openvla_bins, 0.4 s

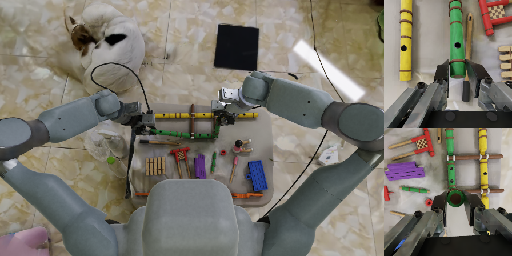R 101 -22 1201, -33 34 88, 0 -93 36, 22. L -155 15 1290, 46 31 83, 2 93 -36, 23. Camera 1285, 0 -35 -94

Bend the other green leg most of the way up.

128 128 128 128 128 128 29 152 116 97 128 128 128 28
